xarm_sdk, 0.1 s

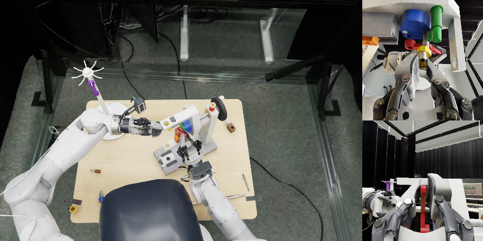R 400 -80 383, 58 31 75, 46 -89 1, 8. L 451 5 324, -7 -100 1, 6 0 100, 11. Camera 17 -44 1255, 44 -3 -90, -1 -100 2
right.set_servo_cartesian([400.5, -79.8, 382.7, 1.0, -41.0, -153.5])
right.set_gripper_position(55)
left.set_servo_cartesian([450.7, 4.7, 323.6, 89.6, 3.6, -4.2])
left.set_gripper_position(71)

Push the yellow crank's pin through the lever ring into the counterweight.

right.set_servo_cartesian([403.4, -83.9, 380.8, 1.0, -41.2, -153.8])
right.set_gripper_position(0)
left.set_servo_cartesian([450.6, 4.7, 323.4, 89.6, 3.6, -4.2])
left.set_gripper_position(0)
